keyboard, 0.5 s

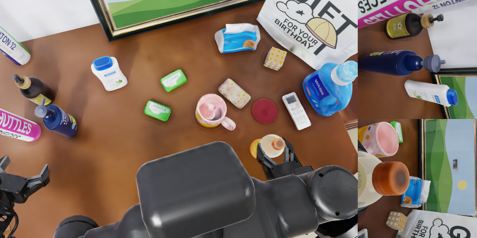R 262 878 110, -26 37 89, 96 0 28, 59. L -411 858 68, 16 55 82, 98 1 -20, 107. Camera 1060, 0 98 21, 100 0 0

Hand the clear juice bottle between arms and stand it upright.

R> a142 f6 w7 i2 q31 x40 L> d128 f17 w1 i5 e11 l2 x5
